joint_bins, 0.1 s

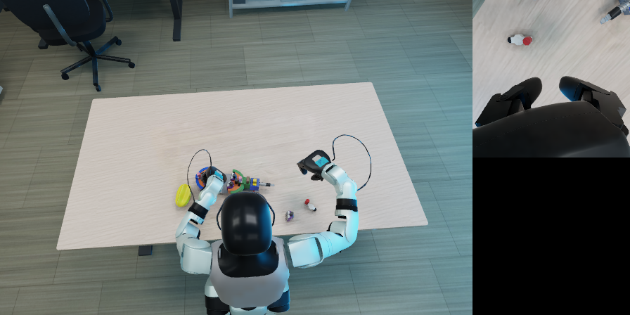R joints -29 -57 -11 13 -36 -42 34, 299 -248 173, 0 0 -100, 70 72 0, 21, tips -11 68 125, -10 96 123, -47 42 56. L joints -42 25 -28 5 86 -1 -59, 299 141 66, -26 49 -83, 76 -43 -49, 88, tips 18 30 126, 20 135 130, 46 40 54. Camera -112 27 1105, 47 -1 -88, -5 -100 -2

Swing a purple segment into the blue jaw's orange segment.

128 128 128 128 128 128 128 69 128 128 128 128 128 128 128 128 128 126 128 128 131 128 127 129 245 128 128 128 128 128 128 128 128 128
